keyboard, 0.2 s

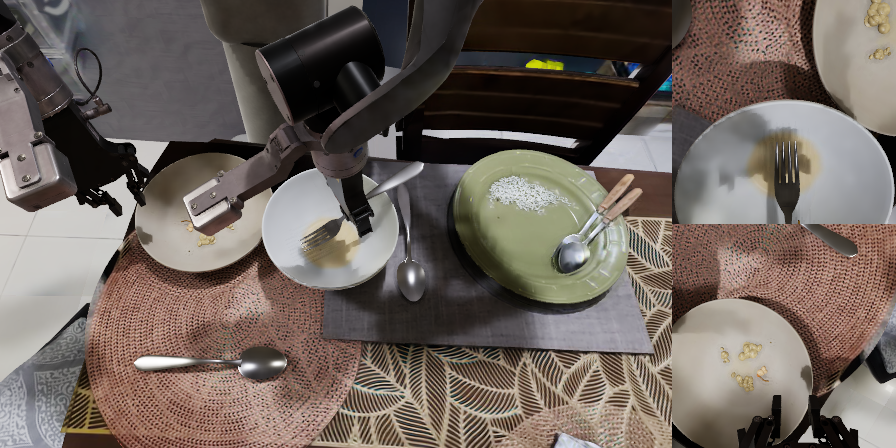R -255 433 254, 20 95 -23, -89 8 -44, 24. L 29 460 257, 12 99 7, -48 -1 88, 6. Camera 552, 2 89 46, 100 -3 0

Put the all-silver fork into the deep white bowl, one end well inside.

R> x1 L> f2 s1 l1 x6
